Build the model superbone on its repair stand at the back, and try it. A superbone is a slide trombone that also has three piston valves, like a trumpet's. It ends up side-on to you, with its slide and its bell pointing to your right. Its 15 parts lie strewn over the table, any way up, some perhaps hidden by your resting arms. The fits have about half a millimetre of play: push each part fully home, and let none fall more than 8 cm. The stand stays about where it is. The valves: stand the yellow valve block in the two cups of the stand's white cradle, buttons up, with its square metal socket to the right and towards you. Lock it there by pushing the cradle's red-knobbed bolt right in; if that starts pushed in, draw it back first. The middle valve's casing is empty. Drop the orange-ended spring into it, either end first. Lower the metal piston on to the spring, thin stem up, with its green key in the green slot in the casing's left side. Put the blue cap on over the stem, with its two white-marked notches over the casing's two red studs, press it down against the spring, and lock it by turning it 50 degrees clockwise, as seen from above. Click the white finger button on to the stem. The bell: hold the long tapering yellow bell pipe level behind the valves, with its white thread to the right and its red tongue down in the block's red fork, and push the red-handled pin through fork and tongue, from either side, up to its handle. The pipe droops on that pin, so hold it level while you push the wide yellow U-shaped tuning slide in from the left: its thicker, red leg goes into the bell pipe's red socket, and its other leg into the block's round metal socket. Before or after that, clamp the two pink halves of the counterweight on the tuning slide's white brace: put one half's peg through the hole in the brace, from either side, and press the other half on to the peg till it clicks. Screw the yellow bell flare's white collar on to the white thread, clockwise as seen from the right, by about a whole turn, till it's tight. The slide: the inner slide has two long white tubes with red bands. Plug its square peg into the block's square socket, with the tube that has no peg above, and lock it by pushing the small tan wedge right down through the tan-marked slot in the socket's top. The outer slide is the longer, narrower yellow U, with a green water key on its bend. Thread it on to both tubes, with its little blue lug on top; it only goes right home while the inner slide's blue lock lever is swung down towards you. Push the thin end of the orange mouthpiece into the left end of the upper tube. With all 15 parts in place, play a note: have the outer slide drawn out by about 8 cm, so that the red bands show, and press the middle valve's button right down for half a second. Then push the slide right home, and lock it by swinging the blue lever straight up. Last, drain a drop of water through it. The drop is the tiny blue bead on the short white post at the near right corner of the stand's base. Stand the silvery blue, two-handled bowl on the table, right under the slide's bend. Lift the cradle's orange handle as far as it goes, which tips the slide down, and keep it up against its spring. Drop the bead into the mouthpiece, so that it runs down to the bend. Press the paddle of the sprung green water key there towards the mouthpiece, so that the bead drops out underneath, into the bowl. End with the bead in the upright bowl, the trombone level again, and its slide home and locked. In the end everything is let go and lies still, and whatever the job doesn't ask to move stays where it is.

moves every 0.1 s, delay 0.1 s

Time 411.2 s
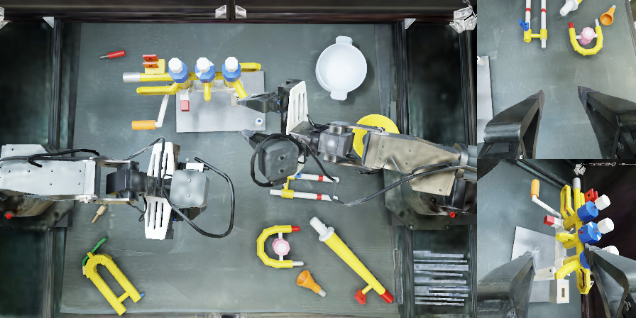C586 R505644279416546529493437578048 L488661249561579490495492400037

R498475493497500505500 L528506493511509502500
R497477493498499505500 L528507491511510502500
R498479493498499504500 L532508491512511502500
R498479493498499504500 L527508492510509502500
R497481493499499503500 L528509490511509502500
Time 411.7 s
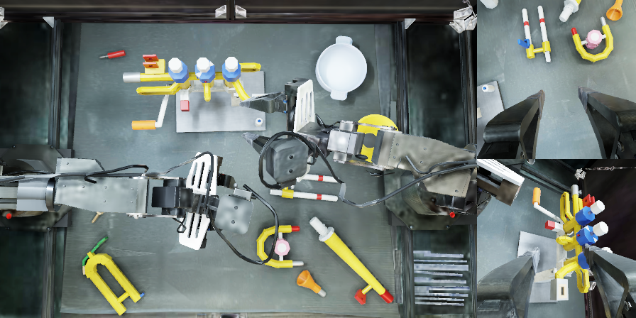C586 R507639277415546527494441581048 L504664246556583495479509403037

R497482494499499503500 L531512489512510502500
R496483495500498503500 L527510490511510502500
R497483496500499504500 L527512488511510502500
R496484496500499504500 L529513487512510502500
R497484497500499504500 L526512488511509501500
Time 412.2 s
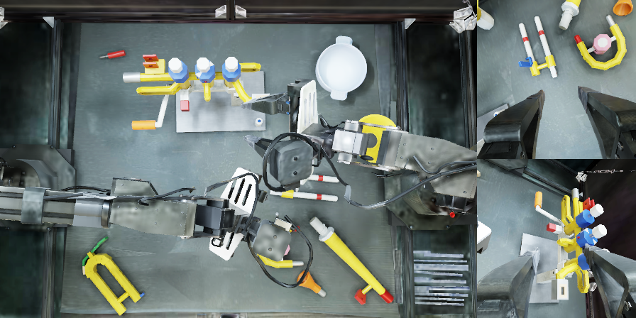C586 R507637276415546526494442581048 L518670242552585502464524410037

R496486497499499503500 L526513486511509501500
R496486498 L528515486512510501500
R496487498 L525514487511509501500
R496488499 L524515486511509500500
R496488500501500503500 L525516484512509500500
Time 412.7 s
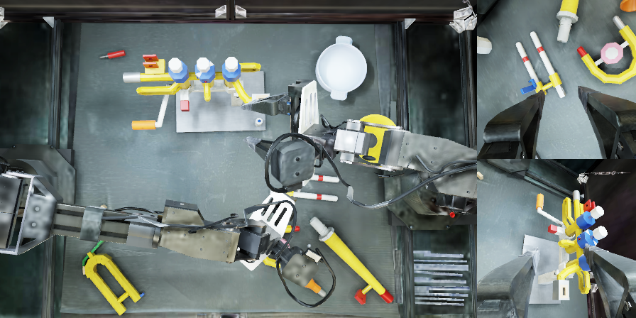C586 R507636275414546525493443582048 L530678237550586509452536420037

R496488499501500503500 L522515485511508500500
R496488499500500503500 L520516484512509500500
R496488499500500503500 L521517483513509500500
R496488499500500503500 L517513487510507500500
R496488499 L514510488508506499500
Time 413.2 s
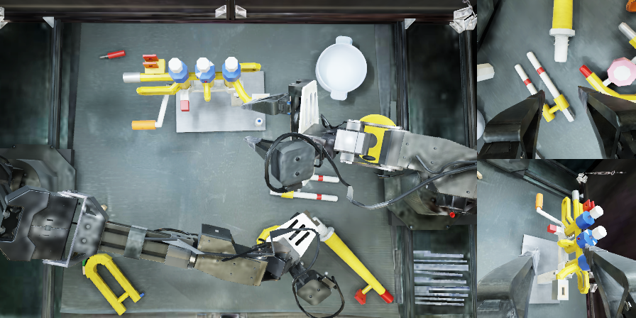C586 R507636275415546525493443582048 L540687231550585517442547434037

R496488499 L514509492507505499500
R496488499500500503500 L510505494505503499500
R496488498500500503500 L509503496503502499500
R496488499500500503500 L508502498
R496488498500500503500 L507501501
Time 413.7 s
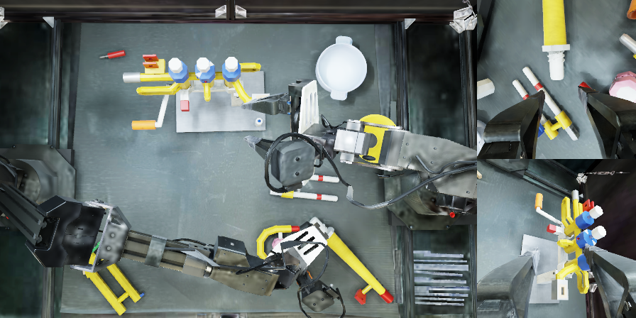C586 R507636275415546525493442581048 L545694227550584520438551441037

R496488498500500503500 L506498502
R496488498500500503500 L506497503
R496488498500500503500 L506496502
R496488498500500503500 L506495503
R496488498500499503500 L506495504
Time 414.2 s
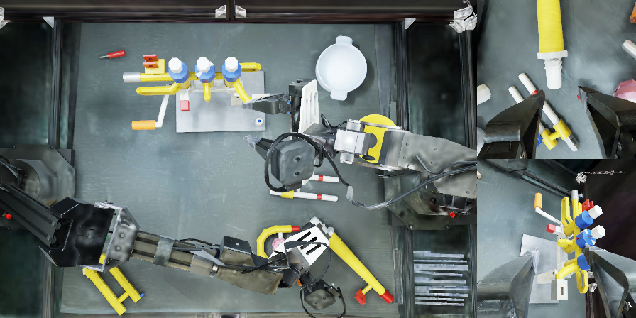C586 R507636275415545526494442581048 L547698227550584520437551442037

R496488497500499503500 L505495505
R496488497500500503500 L505494506
R496488499 L504492506
R496488498 L503490506
R496488497 L503489504
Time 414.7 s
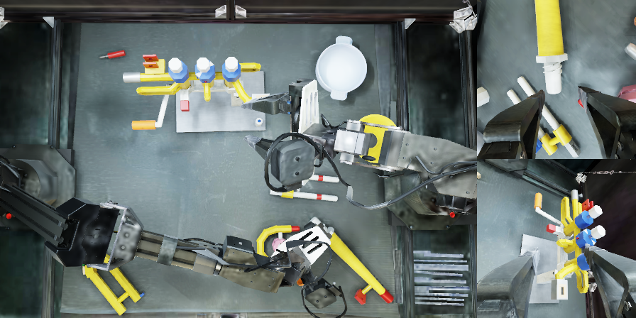C586 R507636275415545526494442581048 L548700227550584520437552442037

R496488497500499503500 L502490505
R496488497500499503500 L502490505
R496488497 L501490504
R496488498 L501490504
R496488498 L502490504
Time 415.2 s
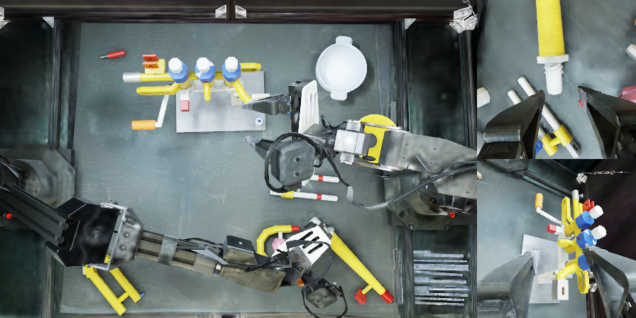C586 R507636275415546525493443582048 L549700227550584520437552442037

R496488498 L501490505
R496488498 L501489505
R496488498 L501490505
R496488499 L501490504
R496488498 L501490504
R497490498 L501489504
R498494499 L501490504
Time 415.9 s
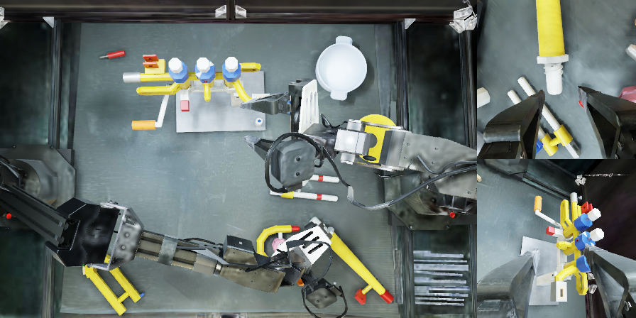C586 R506634275414544525494442581048 L549700227550584520437552442037

R499497499 L501490504
L501491504
R499498500 L501490504
L501489504
L501489504
L501490505
L501490504
L501490504
L501490504
L501490504
L501491504
L501490503
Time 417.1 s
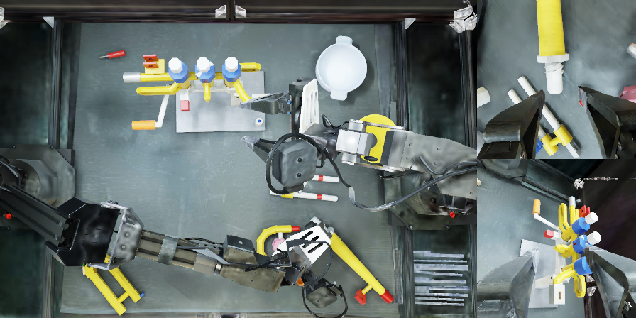C586 R506633275413543525494442581048 L549700227550584521437552442037

L501490502
L501491501
L500491501
L501491501
L501491501
L500491501
L501491501
L501491501
L500491501
L501491501
L501491501
L500491501
L501491501
L501491501
L506498503
L510505505
L509507504
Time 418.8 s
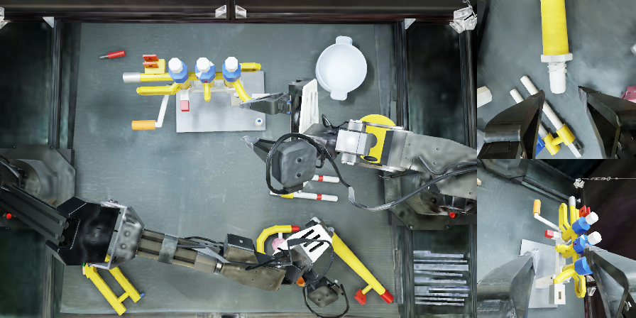C586 R506633275413543525494442581048 L550699228551584521438552442037

L508512505501500500500
L507512503
L506511502
L506510503
L505509503
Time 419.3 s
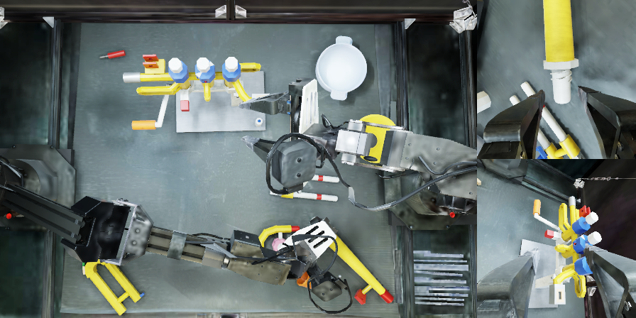C586 R506633275413543525494442581048 L553704229551583521438553442037

L505508503
L504507502
L504507501
L503506501
L503505501
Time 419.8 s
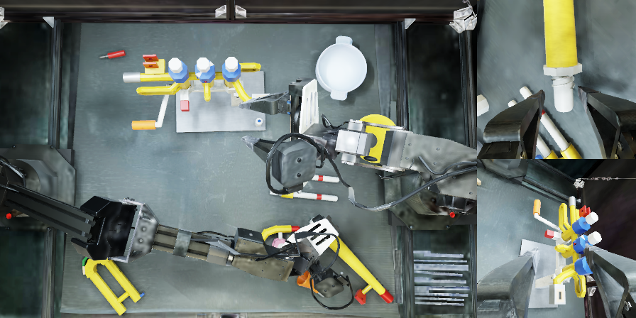C586 R506633275413543525494442581048 L555706230551583521438553443037

L502503501
L501502500
hold
hold
L500501501500500500463
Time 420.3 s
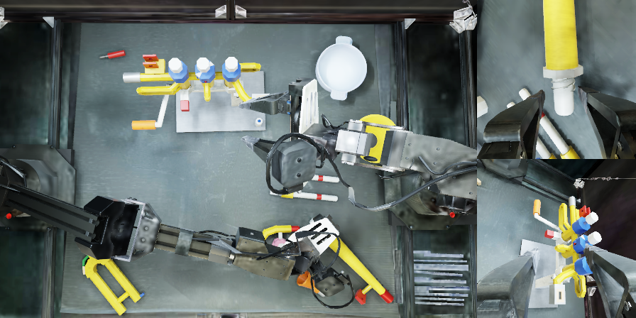C586 R506633275413543525494442581048 L555707230551583521438553442037

L500501501500500500463
L501501501500500500477
L500501501500500500477
L500501501500500500477
hold
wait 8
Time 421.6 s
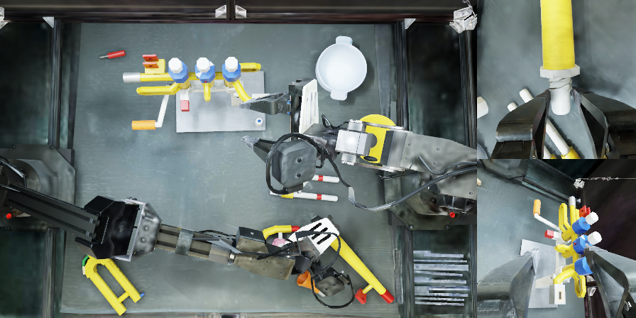C586 R506633275413543525494442581048 L555707230552583521438553443024

hold
R500493487501496502500 L500492500
R500487472501492504500 L500484500
R500484467502490506500 L500479500
R502482464502489507500 L502477499500499498490
R504483464502489507500 L503474499500499497490
R505484461502489507500 L503471498500499496490
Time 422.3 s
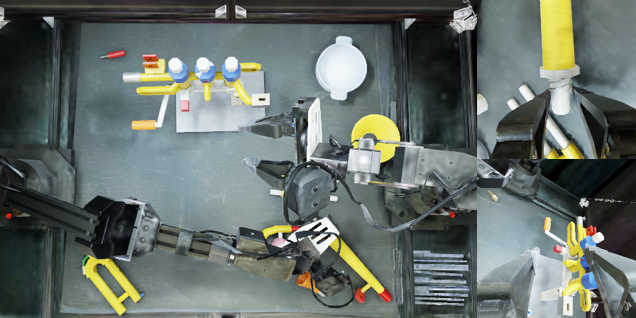C586 R506627264408536515489440579048 L554706231549584522437552443024

R507485461501489507500 L506472497500499493490
R509484461502489507500 L509475496500500490490
R510484462502489507500 L509479496500500490490
R511484462502488507500 L511481496499503489490
R513485463501488507500 L514480496498505487490
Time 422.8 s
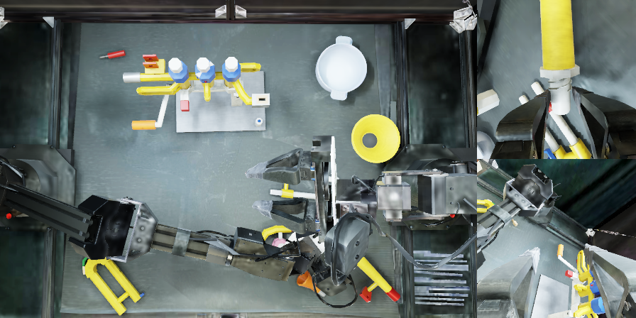C586 R509619247403525500483437575048 L556703232555580524441557443024

R514484464501489507500 L516477495497506485490
R516485464501489507500 L516476497496507485490
R517485465501489508500 L515476499496507485490
R517485466500489508500 L514476499496507485490
R515481469499490510500 L511473497495509483490
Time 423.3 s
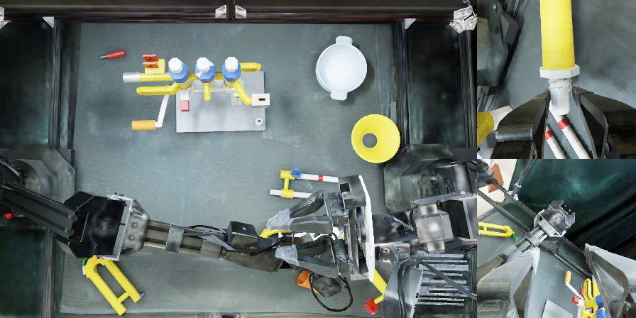C586 R517609230402512481478433571048 L562700231571569514446566448024

R514477472499491513500 L510471495494510482490
R509484481499494510500 L507474495495508486490
R505481488497497512500 L503473493494509486490
R502475492496498516500 L500471491493510484490
R501472491495498518500 L495467488491512482490
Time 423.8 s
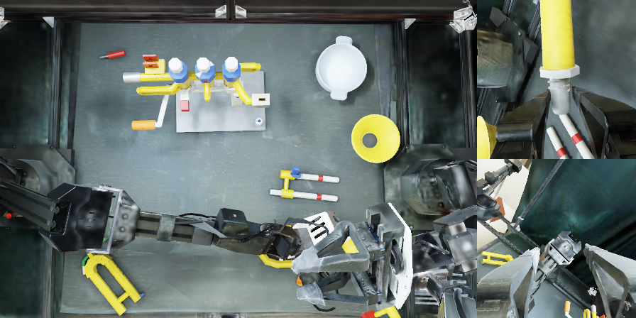C586 R521598222404491473486432572048 L563695229585553498453573450024

R499475490495499518500 L491467487492514482490
R489496488497500513500 L485466487491514482490
R478517486497500507500 L482465488488512482490
R473532487 L480466492488511484490
R473538489501501500500 L480467495491510486490
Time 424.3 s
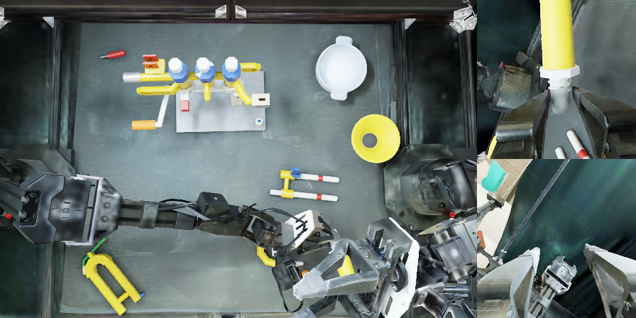C586 R516595217408471473499434576048 L557685223592530473460578451024

R477536490 L481471497492508488490
R480537490502501499500 L477469498491508487490
R483537492 L472467500490509485490
R488529494502501499500 L478471502493507488490
R492522496 L477472503493506488490
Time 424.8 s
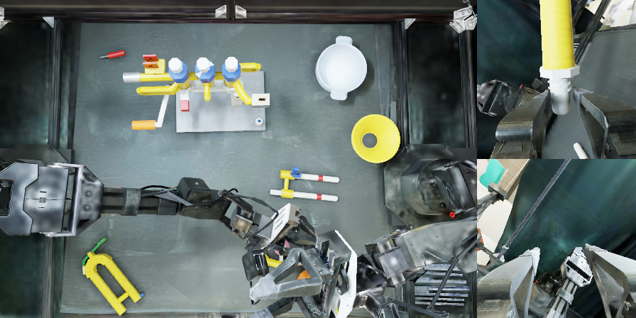C586 R507608214408471474500433575048 L547675222591510459468579447024

R493521496502501499500 L472471502492507488490
R494520497 L473472502492506488490
R496517498 L472472504492505488490
R497515497501501500500 L469472505492505488490
R497515498 L468473505492506489490
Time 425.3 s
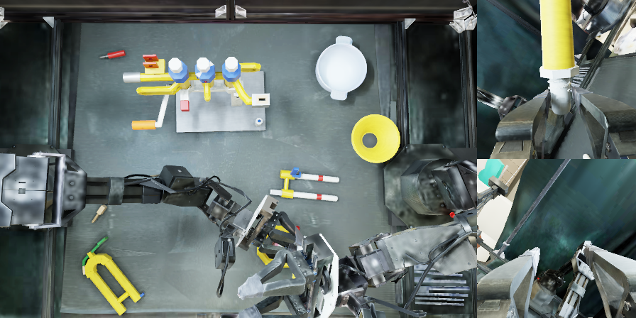C586 R504613213408471475502433574048 L535666223586490450476578442024

R498514498 L467473507491505489490
R499512499 L466473509491504489490
R499511499502501499500 L466475509491503489490
R499511499 L468473512490502488490
R500510499 L469473514490501488490
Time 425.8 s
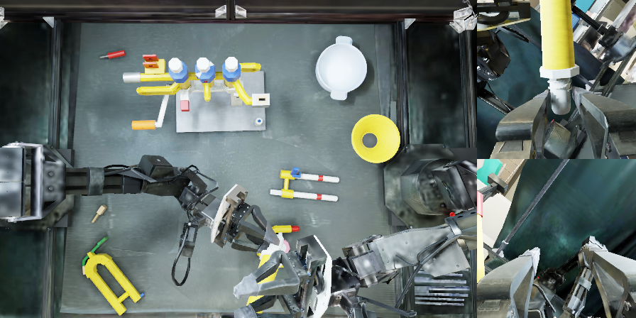C586 R503615212407471476503432573048 L520655226579469447484574434024

R500509499 L474476515491499490490
R501508499 L480478514492498492490
R501506500 L486479511494498493490
R501506500 L490481510495498494490
R501506500 L495489507497498496490
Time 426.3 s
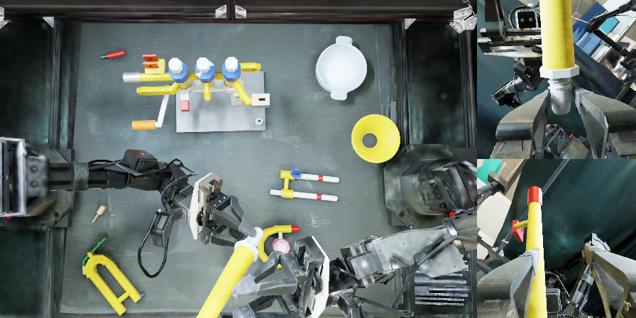C586 R503616212407471476503432573048 L512645231574455451494569428024

R501506500 L499492506498497498490
R501506500 L501493507498497500490
R501506499 L501492507498497500490
R501506499 L503495507498496501490
R502506500 L505497507498496502490
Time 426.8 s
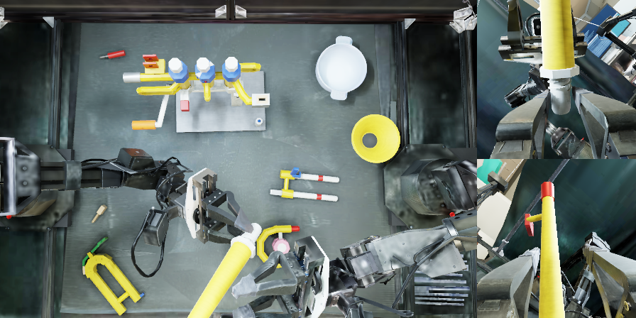C586 R503616212407471476503432573048 L511640233574450455500567426024

R501506500 L504499506499497502490
R501506499 L504500504499497502490
R501506500 L504500505499497502490
R501506500 L504500505499497502490
R502506500 L503500504499498502490
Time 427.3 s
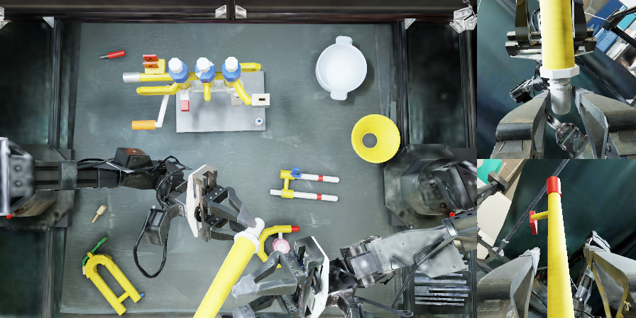C586 R503617212407471476503432573048 L512639235577451458502567426024

R501505500 L502501503
R501506500 L502501502
R501505500 L502502502
R501505500 L502503502
R501505500 L502503502
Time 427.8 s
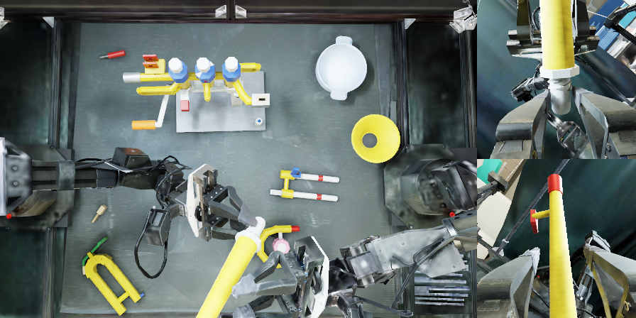C586 R503617212407471476503432573048 L512638236577452459502567426024

R501504500 L501502502
R501504500 L502503502
R501504500 L501502502
R502504500 L501502502
R501504500 L502503502
R501504500 L501502502
R501504499 L501502502
R501504500 L501502502
R501504500 L502503502
R501504500 L502503502
R501503500 L501502501
L501503501
L501502501
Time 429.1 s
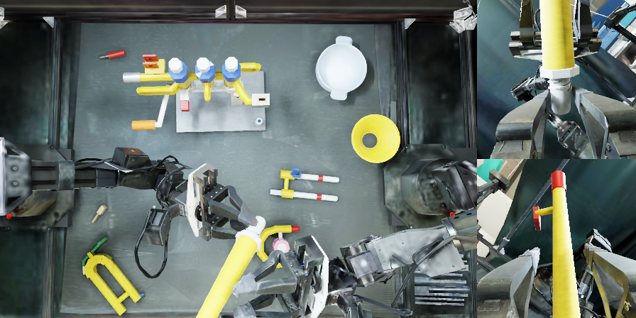C586 R503618212407472476502431573048 L512638236577452459502567426024

L501502501
L501503501
L501503501
L501502501
L501502500
L501502500
hold
R493495499499499499500
R487492499
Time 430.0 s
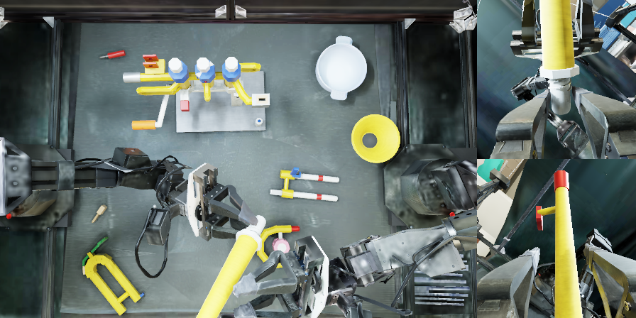C586 R503618211407472475502431572048 L512638236578452459502566425024

R487491500 L500502500
R486489501
R485491502
R487492504
R488492503
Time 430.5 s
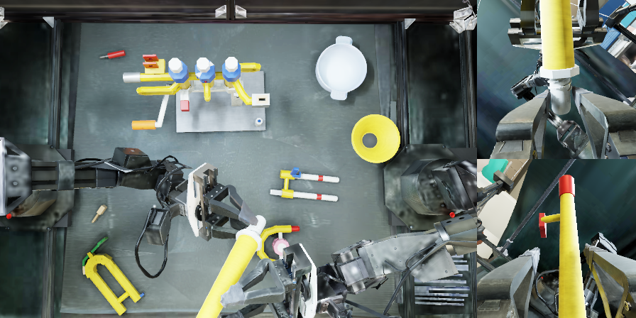C586 R499617209407473474499431572048 L512638236578452460502566425024

R488492504
R490492504 L501502500
R491493505
R491493505
R491493505
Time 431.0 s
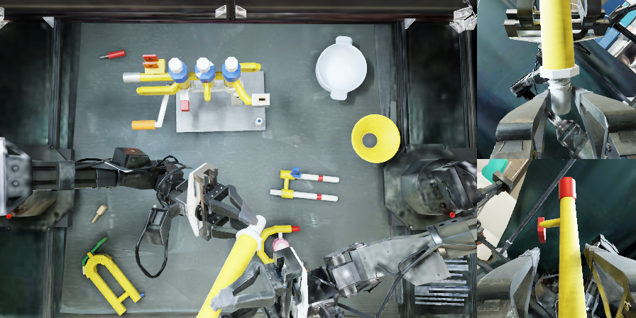C586 R496616208407473474499431572048 L512639236578452460502566425024

R491492504
R493493505
R495493506
R496494506
R496493506
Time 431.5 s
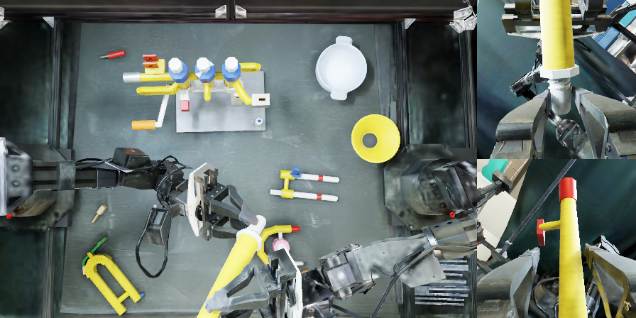C586 R495616208407474474499431572048 L512639236578452460502566425024

R496494507
R497493506
R497493506498501501460
R496494506498501501460
R497495505498501500466
R497496503498500500478 L500498501
R497496503498500500478 L500498502
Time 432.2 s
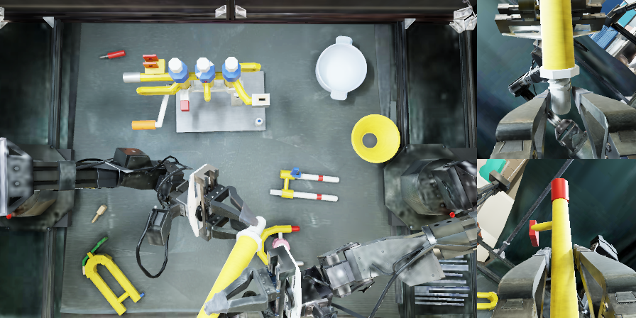C586 R494615209407473474500431572023 L512640236578453459501567426024

R498496503498500500478 L500498502
R498497503 L500498501
R498497503 L500498501
R498497503 L500498501
R498496502 L500498501
R498497503 L500498501
R498497503 L500498501
R498497502 L500497501
R498497502
R498497502
R498497502
R498497502
R498497502
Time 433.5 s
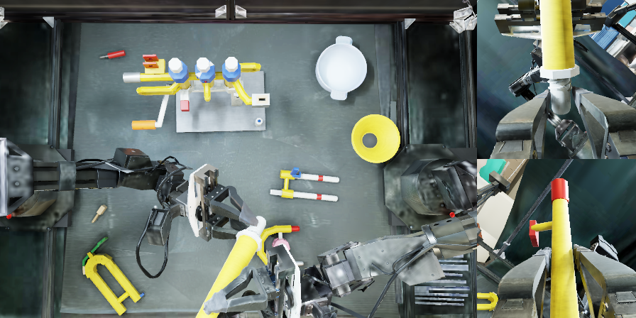C586 R494615209407473475500432573023 L512639236578452459501566425024

R499497502
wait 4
R500497501
hold
hold
hold
L500501500500500500514
L500501501500499500514
L499501500500499500512
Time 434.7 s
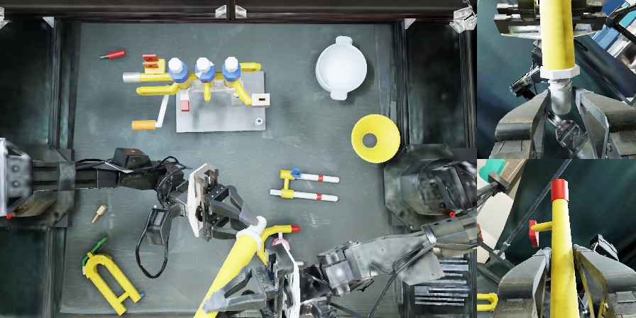C586 R494614209407473475500432574023 L512639236578452460502566425030

L499502498
L498503496
L498503495
L499502495
L490508500
L482513505
L478516509501501502500
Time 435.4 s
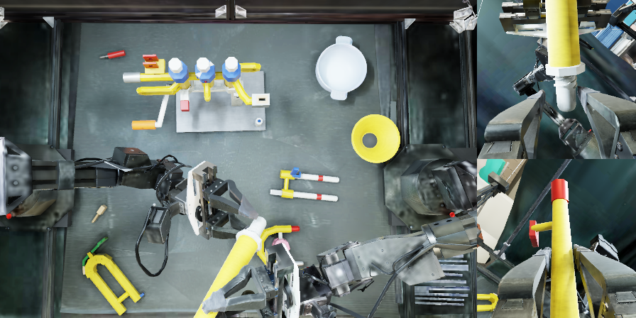C586 R494614209407473475500433574023 L511639238578451461504565424036

L479515511502500502500
L484507516503496504500
L490500521503493506500
R495492512498503500490 L493495526504490508500
R489485524496506500490 L495494529504488509500
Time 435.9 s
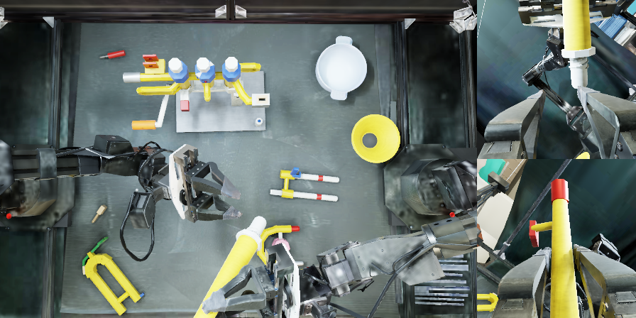C586 R493614210407473475500433574023 L505639247582455465507568427036

R487483528495507500490 L495495525503489509500
R487481533495507500490 L494496525502490509500
R488480533494507500490 L492498526501489509500
R487480534493507499490 L491498529501488509500
R489479535492507500490 L488498529500488510500
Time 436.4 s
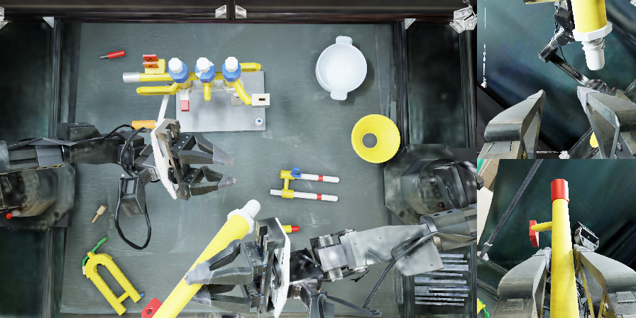C586 R488606221405471486508438578023 L502632260591464480514573433036

R490478536493506500490 L486500528500488510500
R491478537493506500490 L485501528499488510500
R492479537493506500490 L483502528499488509500
R494477536492506501490 L481503528498488509500
R495477536492506501490 L480504529498488509500
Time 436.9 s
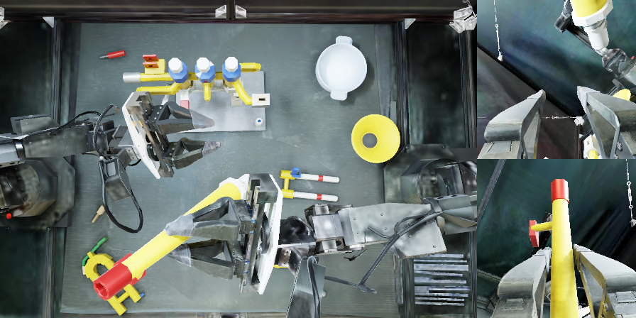C586 R484595238405469500517446583023 L493626276597474502521575437036

R497477536492506501490 L478506527497488509500
R498476536492505501490 L477507527497487509500
R499476537493505502490 L477508526496488509500
R501477536493505502490 L475511524496488510500
R503476536493505502490 L473511524496487509500
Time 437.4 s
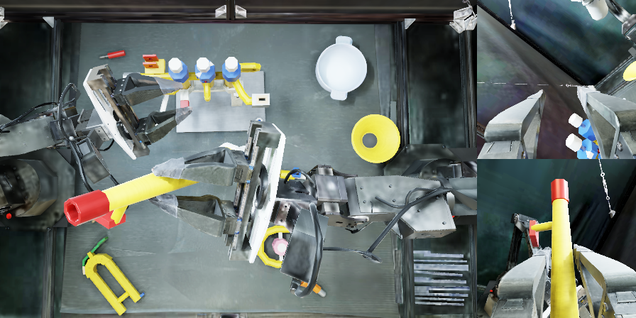C586 R483584253406468511525456586023 L481623288596483522527575440036

R503476535493505502490 L472513523495487509500
R502482531494503500490 L470514521495488509500
R499490527495502497490 L468515521494487509500
R498495524495501495490 L469516519494488508500
R494506519496500491490 L469520518493488509500
